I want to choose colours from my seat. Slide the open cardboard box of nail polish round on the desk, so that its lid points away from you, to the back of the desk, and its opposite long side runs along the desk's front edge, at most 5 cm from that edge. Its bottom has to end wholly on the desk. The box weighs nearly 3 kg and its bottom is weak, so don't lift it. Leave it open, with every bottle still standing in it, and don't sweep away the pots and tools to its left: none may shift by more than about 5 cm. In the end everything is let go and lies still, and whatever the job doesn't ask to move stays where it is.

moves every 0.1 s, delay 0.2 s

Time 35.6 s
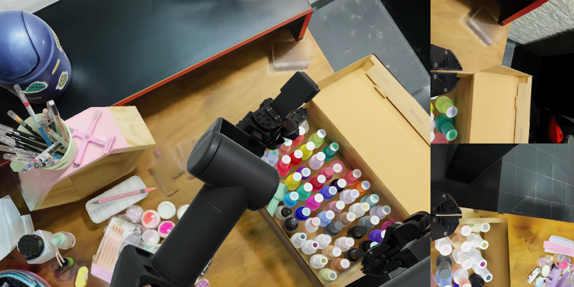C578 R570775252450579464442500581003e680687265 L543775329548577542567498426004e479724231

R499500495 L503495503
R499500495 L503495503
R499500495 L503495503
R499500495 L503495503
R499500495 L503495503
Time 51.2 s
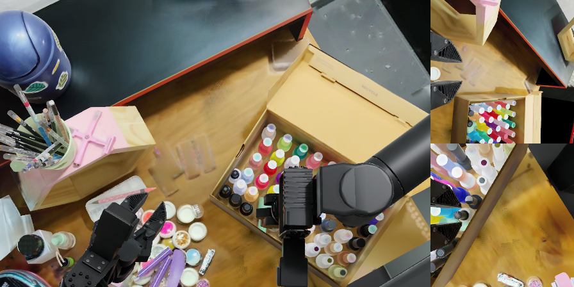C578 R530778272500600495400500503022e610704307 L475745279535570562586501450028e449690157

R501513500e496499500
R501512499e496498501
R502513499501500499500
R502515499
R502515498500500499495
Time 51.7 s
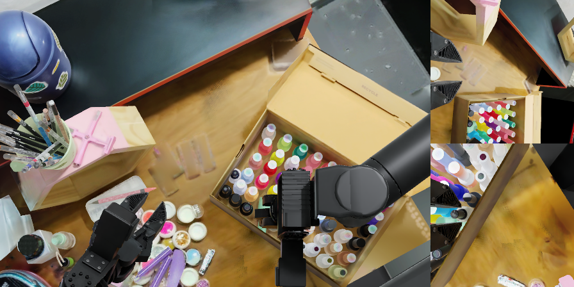C578 R529781273499600496400499503022e609703307 L475745279535570562586501450028e449690157

R502514498500500499495
R503514498500500499495
R503514498499500499508
R503514498
R503510498
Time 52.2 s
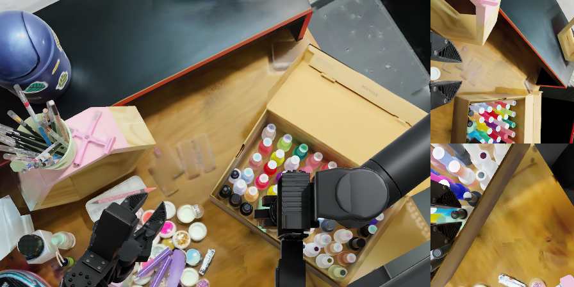C578 R529781273499600497400499502020e609703307 L475745279535570562586501450028e449690157

R503506498500501499500
R503497498499502499500
R503489498
R503477499499502499500
R500468502
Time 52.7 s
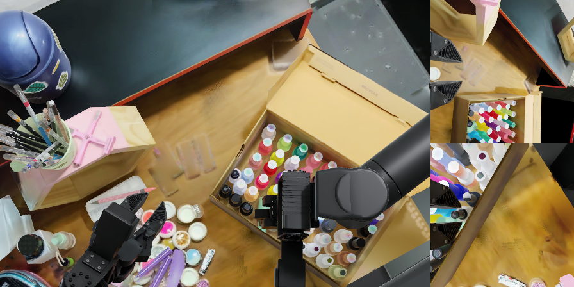C578 R529781272499600496400499503020e609703307 L475745279535570562586501450028e449690157

R498466503500503500500e495480510
R498466503500503501500e494478511
R498465504501502501500
R499466502
R498473502500502501500
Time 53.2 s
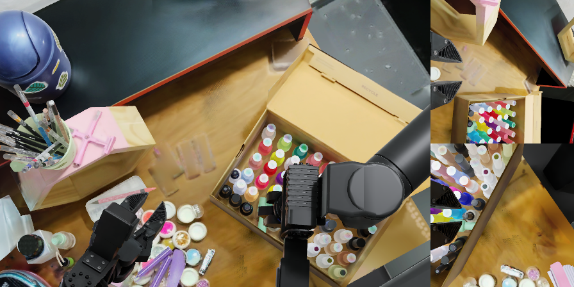C578 R530766272500600495400500507019e607696311 L475745279535570562586501450028e449690157

R498479502e495478508
R500489501e496481507
R499495505
hold
hold
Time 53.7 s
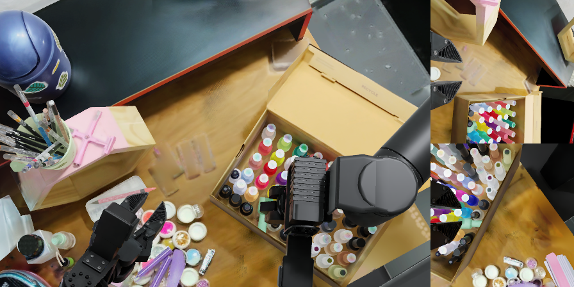C578 R529756272499600495400500509019e606689313 L475745279535570562586501450028e449690157

hold
R500504501500500500514
R500510500
R501519500500499499500
R502525499501498499493e498500500
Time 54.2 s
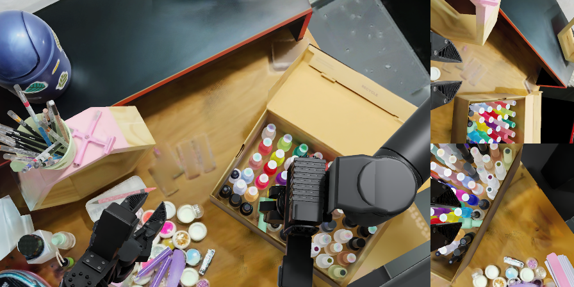C578 R529757273499600495400499509026e606689313 L475745279535570562586501450028e449690157

R502527499501497499491e498500500
R502525501501497499493
R501526501501498500500
R502527499500498499500
R503517498
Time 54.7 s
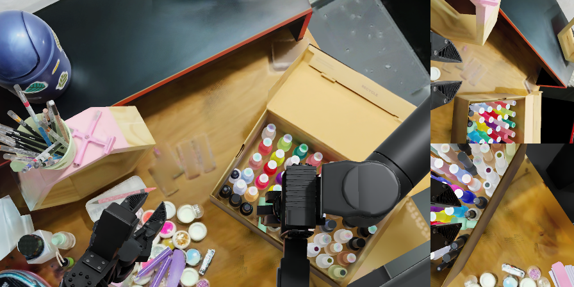C578 R529769273499600497400499505024e605691313 L475745279535570562586501450028e449690157

R501514500
R500515500
R501517499500499500500
R501510499
R501508499
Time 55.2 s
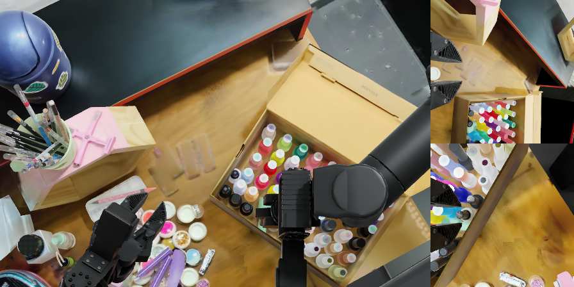C578 R529777273500600497400500504024e605694311 L475745279535570562586501450028e449690157

R500508500
R501509499
R501508499
R501507499
R501509499
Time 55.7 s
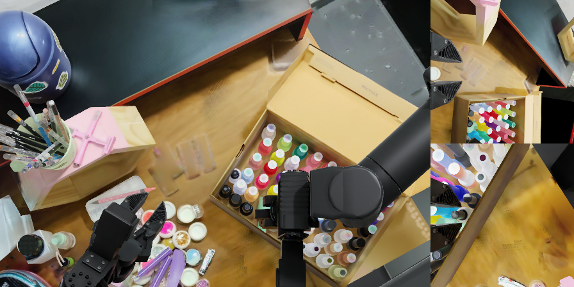C578 R529781273500600497400500503024e605696311 L475745279535570562586501450028e449690157

R501507498
R500506499
R500503499500500500477
R500501499500500500477
R500501499500500500486
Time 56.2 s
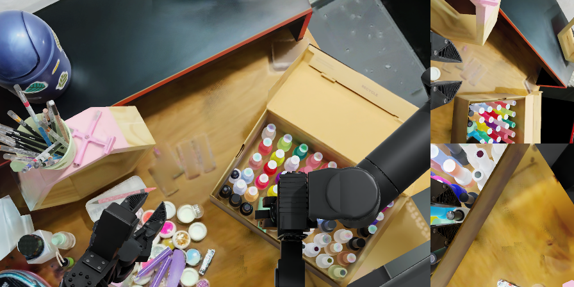C578 R530785273500600497400500503020e605697310 L475745279535570562586501450028e449690157

R500500500500500500489
R500500500500500500489
R500500500500500500489
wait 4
R500497500
R500494500
R500488500
R500483502
R499476502
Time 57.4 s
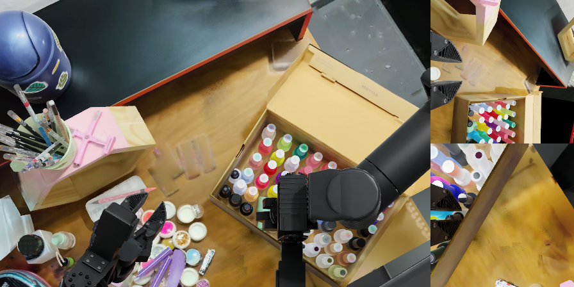C578 R530783272500600497400500503013e605696310 L475745279535570562586501450028e449690157

R499470502
R499467502
R498466502
R498466502
R498466502
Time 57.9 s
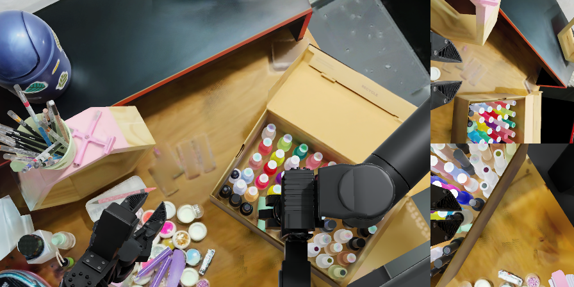C578 R530771272500600496400501503013e605691312 L475745279535570562586501450028e449690157

R495469496500502501490
R491473490500504501490
R487482480500504500490e469489499
R485489475501504500490e462490497
R484497474501503500490
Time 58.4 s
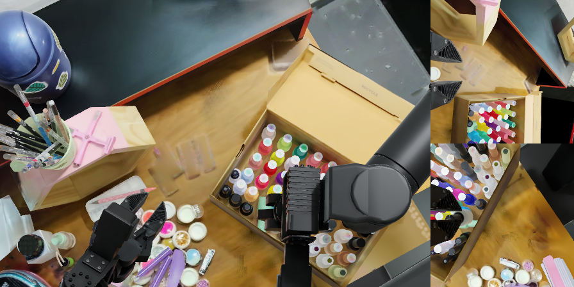C578 R528756269500600496400500508013e600687313 L475745279535570562586501450028e449690157

R485503473500503500490
R488513478500504500490
R491520481500504500490
R496530490
R500535496
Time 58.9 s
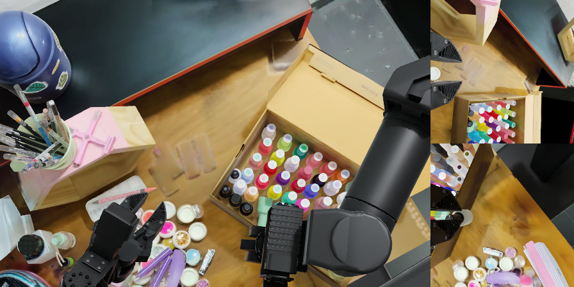C578 R521758257499600497401499515012e585688309 L475745279535570562586501450028e449690157

R503536499
R503532500
R502521500
R502517500
R500517500
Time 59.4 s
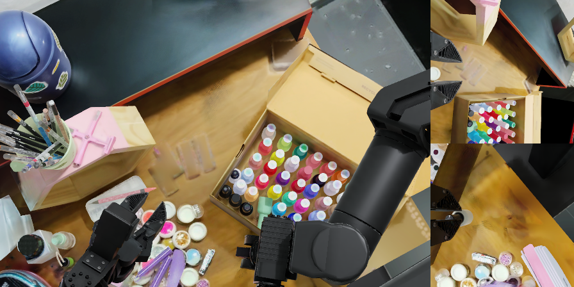C578 R520773255499600497401500516012e584696305 L475745279535570562586501450028e449690157

R502517500
R501510500
R501508501
R500508501
R501509501
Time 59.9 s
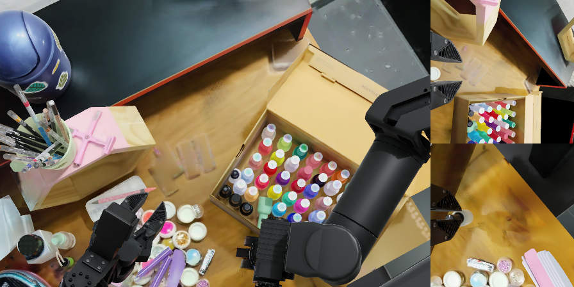C578 R520780255499600496401500516012e585700303 L475745279535570562586501450028e449690157

R501508500e505510496
R501507501e505511495
R502508499
R500506500
R500504501
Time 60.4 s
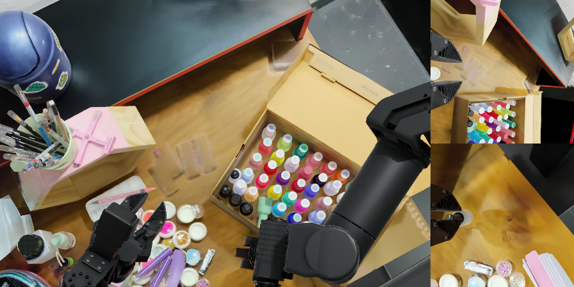C578 R520784255499600497401500516012e587703302 L475745279535570562586501450028e449690157

hold
hold
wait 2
R500500500500500500514
R500500500500500500513
R500500500500500500511
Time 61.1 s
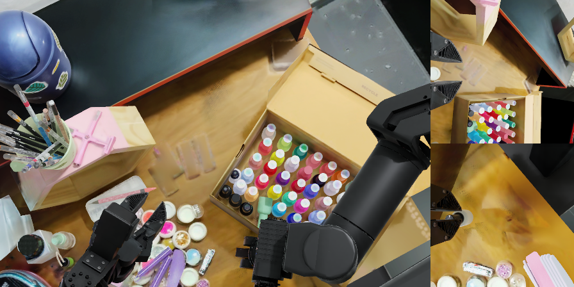C578 R520785255499600496401500517013e587704302 L475745279535570562586501450028e449690157

hold
hold
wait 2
R500494500
R500488500
R499478501
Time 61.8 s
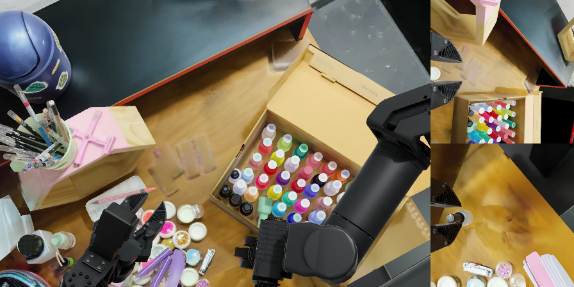C578 R520785255499600496401500516024e587704302 L475745279535570562586501450028e449690157

R499472501
R499474502500501501500
R499479502500502501500
R502477509499504500500
R504472515499505500500
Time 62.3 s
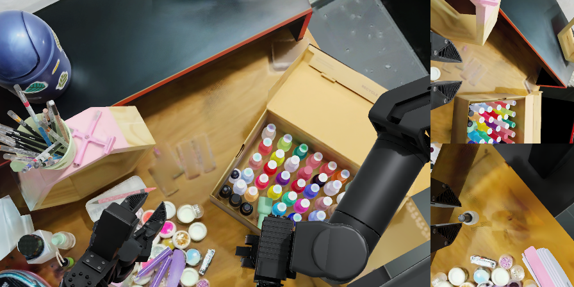C578 R520776255499600496401500517024e586700304 L475745279535570562586501450028e449690157

R505478525499505501500
R506487528499504501500
R505494521500504500500
R504499515
R505503514499502500500
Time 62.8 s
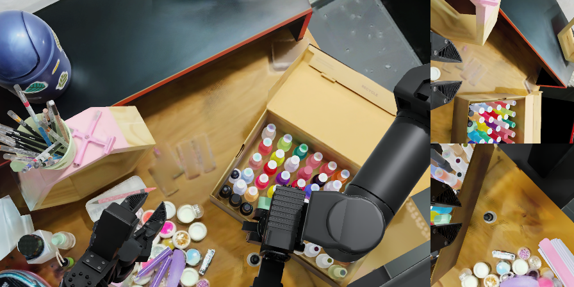C578 R523766265499600495403500525024e593695309 L475745279535570562586501450028e449690157

R505505515499503500500
R504505511
R503504508500502500500
R502504506
R501506504
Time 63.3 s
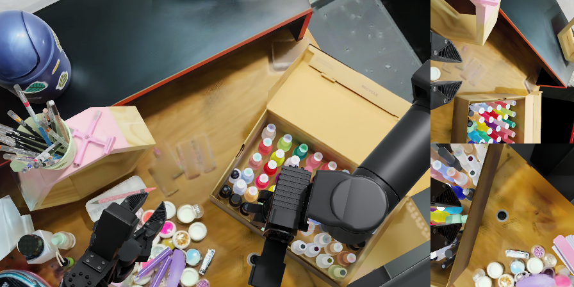C578 R525767271498600494404500528024e599695310 L475745279535570562586501450028e449690157

R501507503499501500500
R501507502
R501506502
R501503501
hold
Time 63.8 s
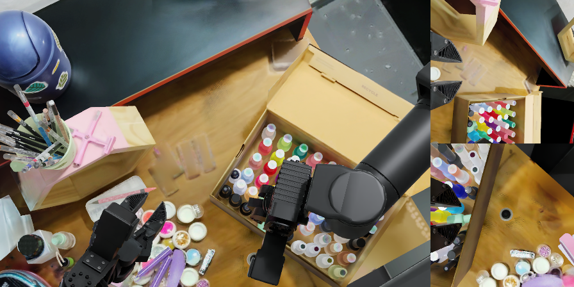C578 R525770273498600494404500529024e601696310 L475745279535570562586501450028e449690157

hold
hold
R503508501500498503500
R507515503500496506500
R507522501500496504500
R502524499500497503500
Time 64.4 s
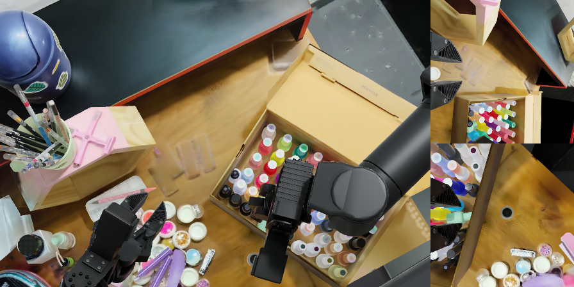C578 R525773274495600494404496527024e603697310 L475745279535570562586501450028e449690157

R500525498
R501525498
R499523497
R498519497
R499512498
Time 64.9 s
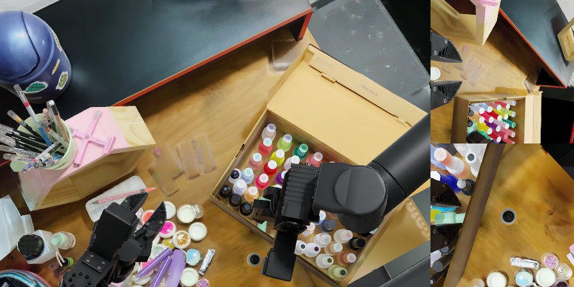C578 R526784274491599494403492524024e609701308 L475745279535570562586501450028e449690157

R499510499
R499509499
R499508498
R499507498
R499507499
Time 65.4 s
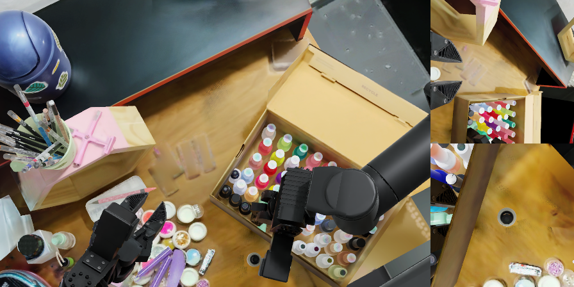C578 R525790274491599494403493524024e608704306 L475745279535570562586501450028e449690157

R499506499
R499505499
R499504499
R499504499
R498503499
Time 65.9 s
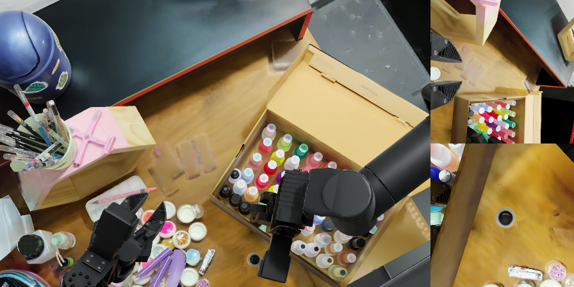C578 R525793273491599493403493524024e607705306 L475745279535570562586501450028e449690157

hold
hold
hold
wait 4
R500500500500500500476
R500500500500500500476
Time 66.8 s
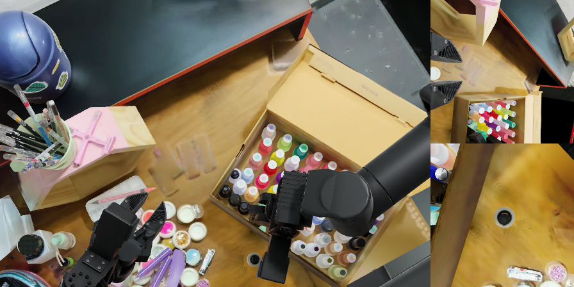C578 R525794273491599493403493524024e607706305 L475745279535570562586501450028e449690157

R501500500500500500485
R501500500500500499485
R501500500500500499485
hold
hold
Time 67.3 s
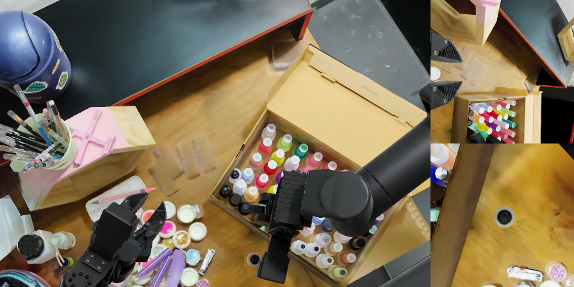C578 R525794273491599494403493524016e607706305 L475745279535570562586501450028e449690157

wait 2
R500498500497501501490
R500497500494502502490
R498495502491504503490
R497494503489505504490
R496493503489506504490
R496494503489507504490
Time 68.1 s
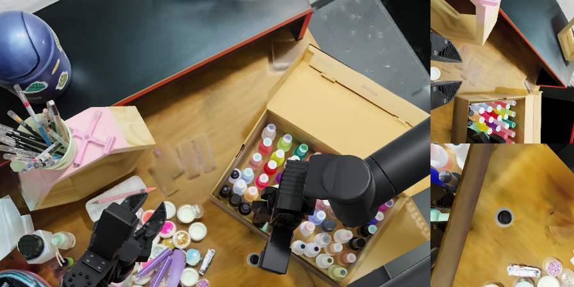C578 R525793273489598484404494528016e611706305 L475745279535570562586501450028e449690157

R495494504489508504490
R495494504489509505490
R495494503489508505490
R496494503489508504490
R496494503490507504490
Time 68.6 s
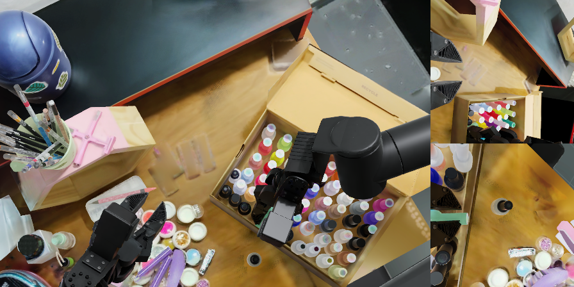C578 R524791274481592466409496541016e620707304 L475745279535570562586501450028e449690157

R496495502491506505490
R497496501493505504490
R498496501494503503490
R498497501496502503490
R498498501497501503490
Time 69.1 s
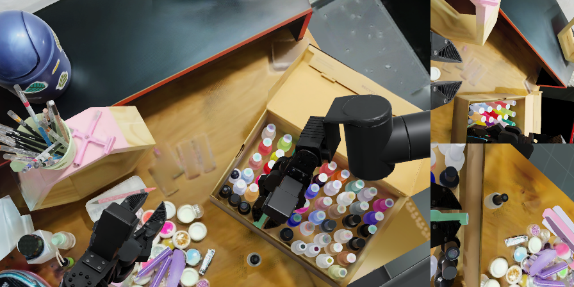C578 R523789274472584453414499551016e625709302 L475745279535570562586501450028e449690157

R498499501
R498498501
R499498501
R499499500
hold
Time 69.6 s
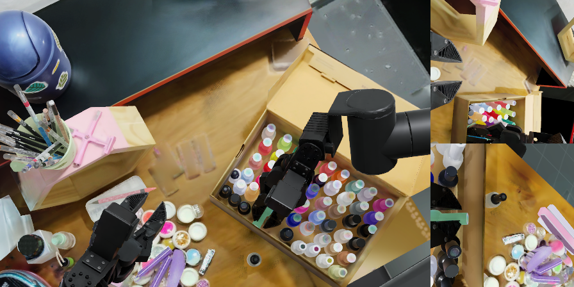C578 R523788274469581451415499552016e626709301 L475745279535570562586501450028e449690157

hold
R499499500500500500514
R499499500500500500508
R499500500500500500506
hold
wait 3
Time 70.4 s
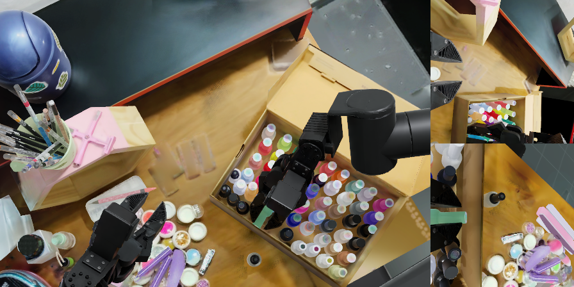C578 R523788274469581450415499552023e626709301 L475745279535570562586501450028e449690157

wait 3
R500500501504500498500
R500500500508500495500
R498498497511500494500
R498498496513500493500
R498498496515499492500
R498497495515498491500
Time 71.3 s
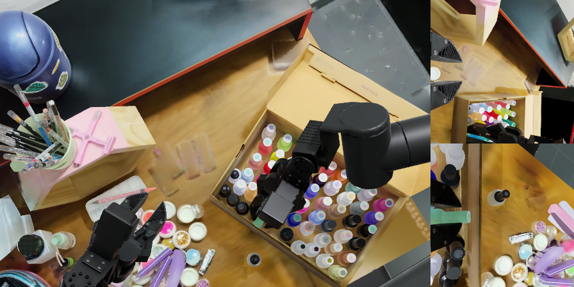C578 R523789275475589462416499554023e622709302 L475745279535570562586501450028e449690157

R497497494515499491500
R498498495515499491500
R498498494514498491500
R499499495513498492500
R499499496510499494500
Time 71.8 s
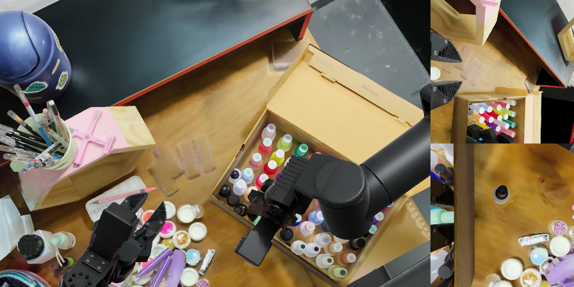C578 R523789275490599489416498554023e605707304 L475745279535570562586501450028e449690157

R500500498508499495500
R500500499505499497500
hold
hold
hold
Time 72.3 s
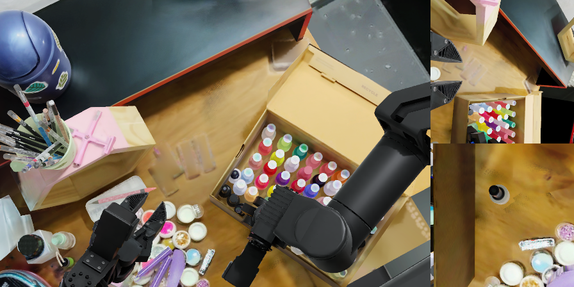C578 R522789274498600504415496552023e590704303 L475745279535570562586501450028e449690157

hold
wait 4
R500500500500500500477
R500500500500500500477
R500500500500500500485
R500500500500500500485
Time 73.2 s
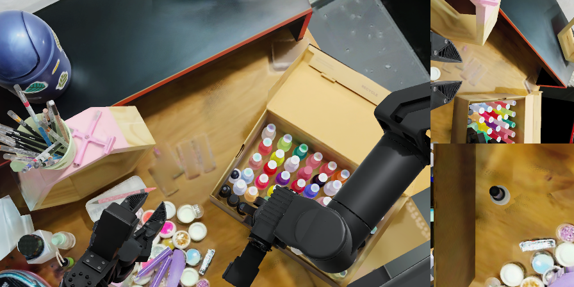C578 R522789274499600504415497552016e590704303 L475745279535570562586501450028e449690157

R500500500500500500485
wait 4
R500498501497500502490
R500497501495500503490
R500495501491501505490
R500494500488502507490
R500494501487502509490
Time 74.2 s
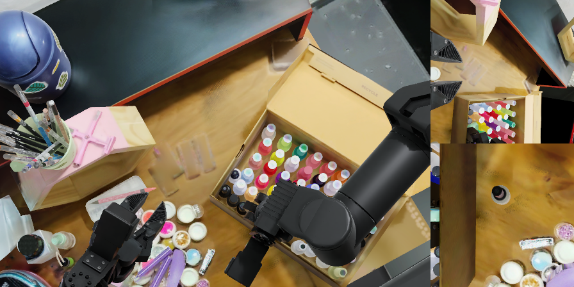C578 R522788274496600499415497552016e595705304 L475745279535570562586501450028e449690157

R501495501486502509490
R501495500485502509490
R500496501486503509490
R499497501486503509490
R499497501486502510490
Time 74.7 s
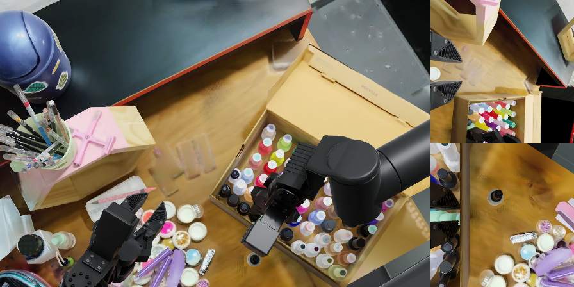C578 R522785274481595475416498554016e615708304 L475745279535570562586501450028e449690157

R499497501486502510490
R499498500486502509490
R499499500486502509490
R499499500486502510490
R499500499487501509490
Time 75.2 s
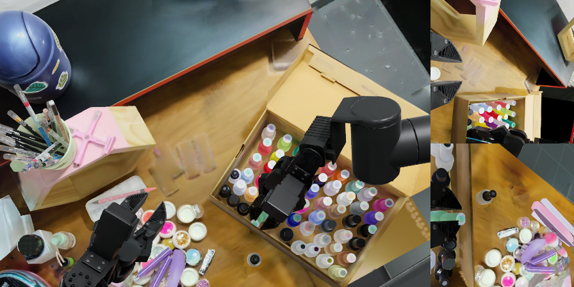C578 R521783273466581453418499557016e628710300 L475745279535570562586501450028e449690157

R499501499488501508490
R500502499490501507490
R500503500492501505490
R501503500495500503490
R500502500
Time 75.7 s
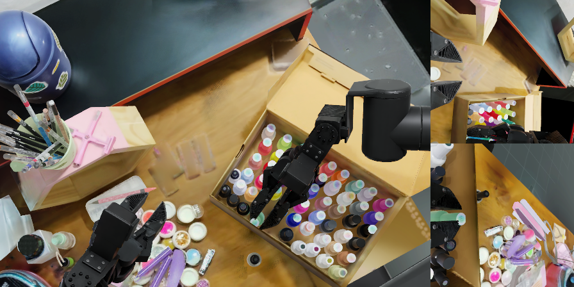C578 R521782273455564438419499558016e632713296 L475745279535570562586501450028e449690157

R500502500
R501502500
R501502500
R501502500
R501502500
R501502500
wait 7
R501502500500501499514
R501502500500501500509
R501501500500500500507
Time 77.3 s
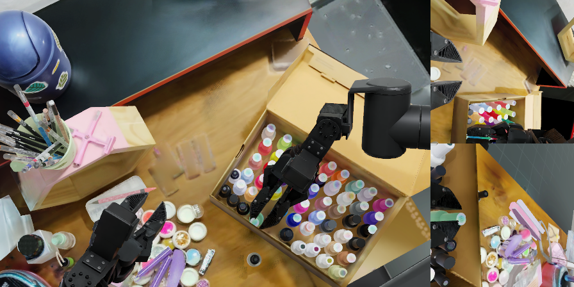C578 R520783273454561436419499558017e631714295 L475745279535570562586501450028e449690157

R499498500
R499498500
R499498500
R499498500
hold
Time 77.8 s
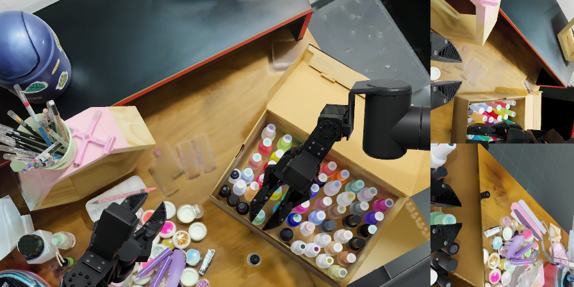C578 R521784273454561436419500558024e632715295 L475745279535570562586501450028e449690157

hold
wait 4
R500494501
R500488501
R501480502501499499500
R502474502503497499500
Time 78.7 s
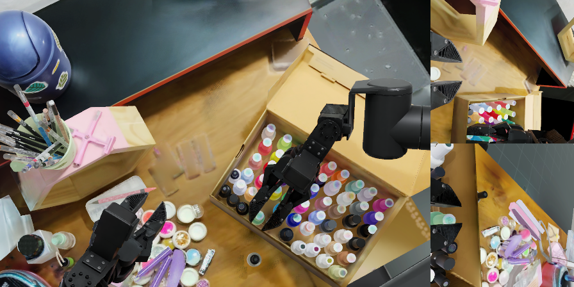C578 R521782273454561436419500558024e632714296 L475745279535570562586501450028e449690157

R501471500508492499500
R501472498512488497500
R499475492514486497500
R497478486515485497500
R496484480514485497500
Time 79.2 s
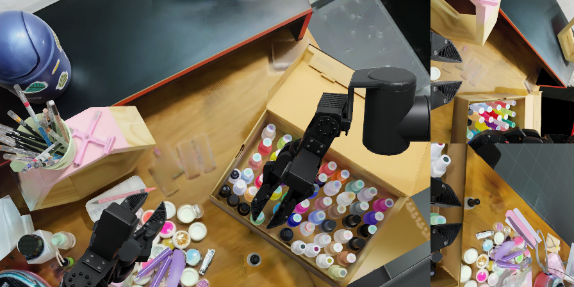C578 R522769273464570439412496548024e631708301 L475745279535570562586501450028e449690157

R495489477514485497500
R497496476514485496500
R497499475514485497500
R498504477514485497500
R499508479514485496500
